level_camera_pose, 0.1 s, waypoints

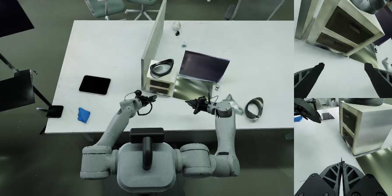R 299 1077 581, -72 50 49, 56 0 83, 0. L 53 1083 619, 56 55 62, 78 -59 -19, 81. Camera 1231, 2 87 49, 100 -2 0
R575769395428550549556500583000 L513771405556555562578441481081

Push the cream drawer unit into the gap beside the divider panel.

done
